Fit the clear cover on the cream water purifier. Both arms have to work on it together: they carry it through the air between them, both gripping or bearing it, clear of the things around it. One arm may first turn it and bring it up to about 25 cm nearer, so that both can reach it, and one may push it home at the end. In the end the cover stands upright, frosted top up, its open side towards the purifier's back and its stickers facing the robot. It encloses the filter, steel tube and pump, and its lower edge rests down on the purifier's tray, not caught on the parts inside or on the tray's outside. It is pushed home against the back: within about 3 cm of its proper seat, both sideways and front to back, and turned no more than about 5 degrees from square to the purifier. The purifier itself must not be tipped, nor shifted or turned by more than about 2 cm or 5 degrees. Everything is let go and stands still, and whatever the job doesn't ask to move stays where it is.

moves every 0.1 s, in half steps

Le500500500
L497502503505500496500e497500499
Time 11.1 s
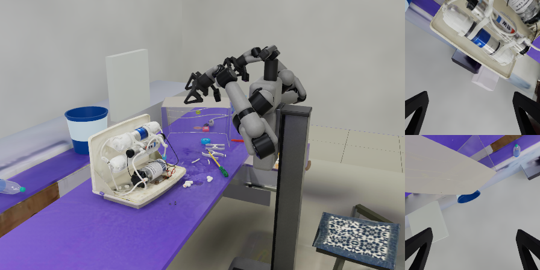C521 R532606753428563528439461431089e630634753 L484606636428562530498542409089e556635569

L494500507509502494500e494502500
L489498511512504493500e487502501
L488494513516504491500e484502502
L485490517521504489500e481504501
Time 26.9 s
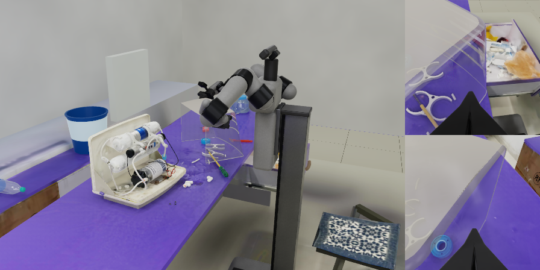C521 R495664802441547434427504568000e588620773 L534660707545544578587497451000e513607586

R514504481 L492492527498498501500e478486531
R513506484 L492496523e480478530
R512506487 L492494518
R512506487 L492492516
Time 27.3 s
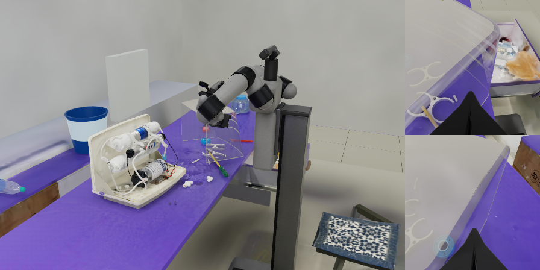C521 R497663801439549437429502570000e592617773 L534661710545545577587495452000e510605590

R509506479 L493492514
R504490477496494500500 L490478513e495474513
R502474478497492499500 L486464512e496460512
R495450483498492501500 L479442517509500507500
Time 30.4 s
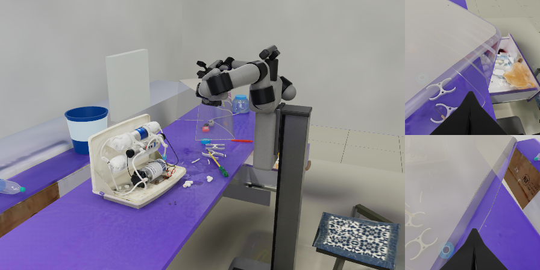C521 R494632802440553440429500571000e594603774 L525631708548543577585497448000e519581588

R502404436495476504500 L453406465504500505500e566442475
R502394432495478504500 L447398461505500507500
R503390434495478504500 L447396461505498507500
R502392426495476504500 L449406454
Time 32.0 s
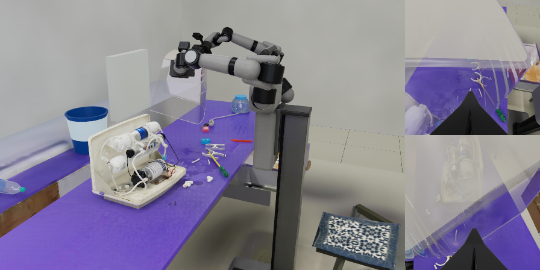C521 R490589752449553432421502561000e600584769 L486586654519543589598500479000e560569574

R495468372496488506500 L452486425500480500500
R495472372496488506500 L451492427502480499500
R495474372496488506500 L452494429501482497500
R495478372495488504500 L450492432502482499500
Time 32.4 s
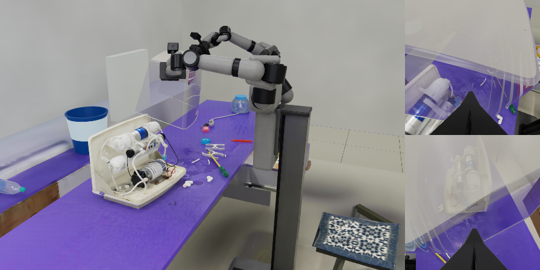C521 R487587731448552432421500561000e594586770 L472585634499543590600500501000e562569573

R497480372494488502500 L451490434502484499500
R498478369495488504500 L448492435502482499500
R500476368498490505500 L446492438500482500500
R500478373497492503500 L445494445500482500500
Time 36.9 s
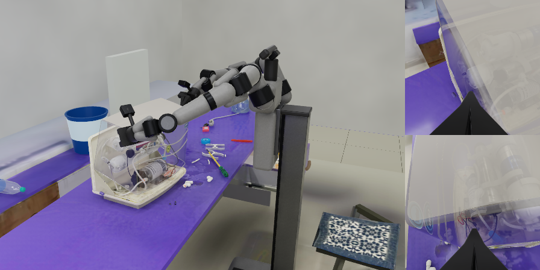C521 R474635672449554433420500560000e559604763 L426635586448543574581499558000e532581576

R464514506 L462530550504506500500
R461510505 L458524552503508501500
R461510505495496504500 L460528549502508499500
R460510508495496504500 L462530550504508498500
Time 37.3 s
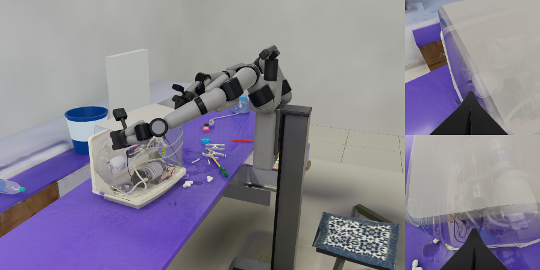C521 R467641676449554433420500560000e558606762 L418639591448542574582500558000e525586579

R460510508 L462532550504506498500
R465508504 L467532546504506498500
R468508500494498502500 L470530543502506499500
R474506495494498502500 L477528538502506499500
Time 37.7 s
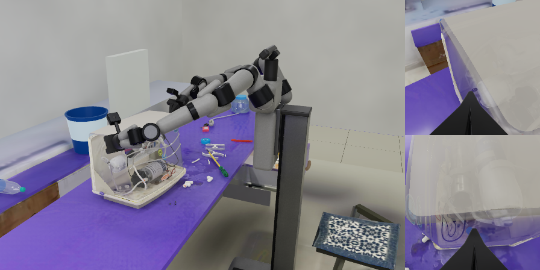C521 R460646681449555433420500560000e556609761 L411644595448542574582500558000e518591582

R480504493495498504500e489526494 L482526535504506498500
R487502488495496504500e491526495 L489524531504506498500
R492504486494496502500 L494522528502506499500
R498502486494496500500 L500516526501506497500
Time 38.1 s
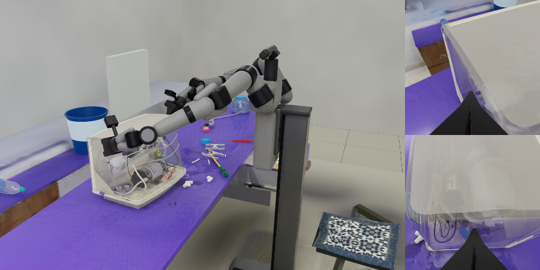C521 R458648682449554433420499560000e555612760 L409647596447541574582500558000e516594583

R498498486494498500500 L500512526501506497500
R500498485 L501512528503506497500
R500498485 L502512527504506498500
R500498485 L502512527504506498500
R500498485 L504512526503506497500
R501498487 L504512526503506497500
R501498487 L504512526503506497500
R500498485 L504512526503506497500
R500498485 L504512526503506497500
R500498485 L504512526503506497500
R501498487 L504512526503508497500
R501498487 L504512526503508497500
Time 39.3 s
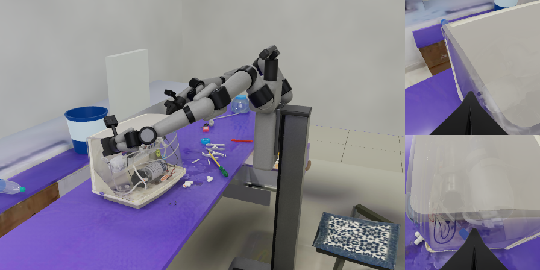C521 R457648682449553433420499560000e555612760 L408647596447541574581501558000e515594584

R503498486 L504512526503506497500
R503498486 L506512526503506497500
R501498487 L504510526503506497500
R501500491498498501500 L502506514502504499500
R499500498500500500500 L499502503500502500500
R500500500 L498502496500500500500
R499500503 L499500492
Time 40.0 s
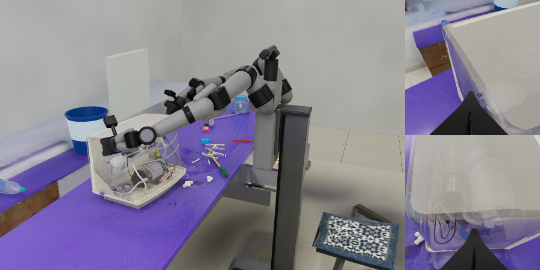C521 R457648682449553433420499560000e555612760 L408647596447541574581501558000e515595584

R506502509 L499502487
R511502515 L496504484
R528492527500500500514 L516498465499500498514
R542486545499502498512 L538490450498500496512
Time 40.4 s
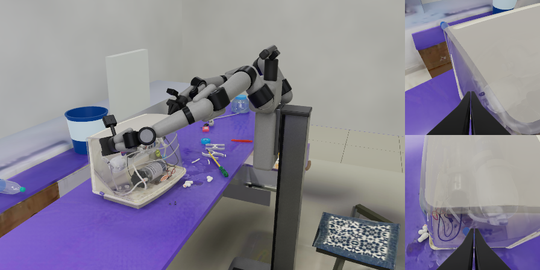C521 R461646683450552431419499558006e559610762 L408646594448540576582500557006e515595583

R557478559499504498527 L556476425497498499527
R561472566501504497517 L563468412497496499517
R552478559501504497518 L553474424497496499518
R537482549502504499510e558480520 L541484442497498499509
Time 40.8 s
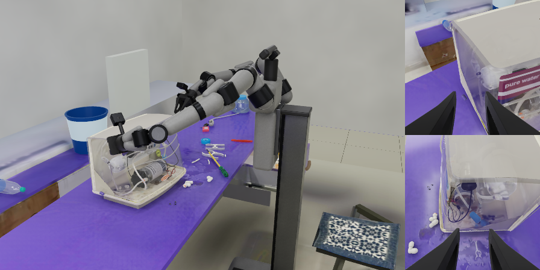C521 R472640692449552431419498559033e571604768 L418639581447540575582501557032e522590579

R520494528500504500505e532496511 L524496469499500498505
R510506513 L511506485
R504518509500504494500 L505508491
R502514510500504496500 L505504491
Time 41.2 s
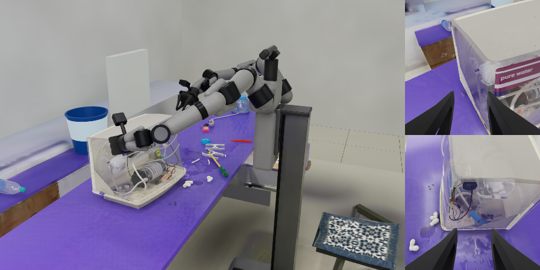C521 R474638693449552431419497558036e574603769 L420639580448540575582501557034e523589578

R501510508 L505504491
R500510511 L503504492
R501510508 L503504492
R500508506 L504502494
R502504504 L502500495
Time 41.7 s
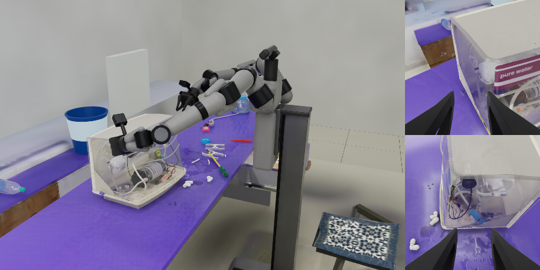C521 R474639694449552432419498559036e574603769 L420640579448541575582501557034e523589578

R499502503 L501498497
hold
hold
hold
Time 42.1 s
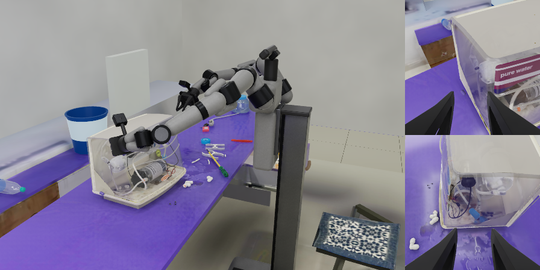C521 R474639694449552432420498560036e574603769 L420640579448541575582501557034e523589578

hold
hold
hold
hold
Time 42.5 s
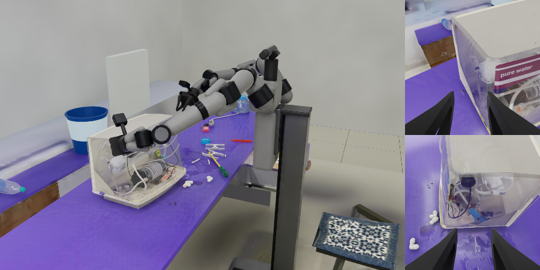C521 R474639694448553432420498560036e574603769 L420640579448541575582501557034e523589578

hold
hold
hold
hold
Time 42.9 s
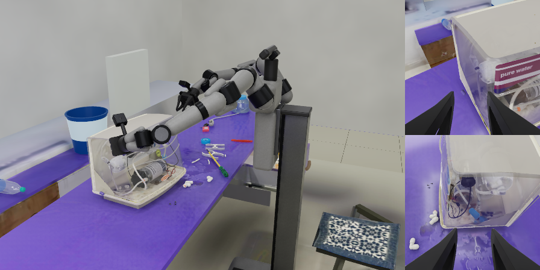C521 R474639694448553432420498560036e574603769 L420640579448541575582501557034e523589578

hold
hold
hold
hold
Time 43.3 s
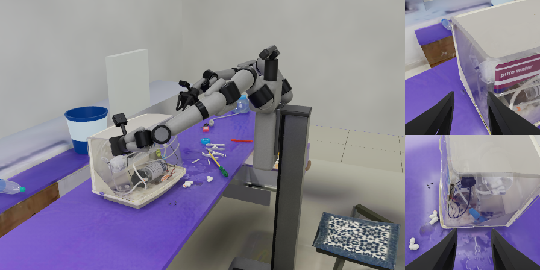C521 R474639694448553432420498560036e574603769 L421640579448541575582501557035e523589578

done
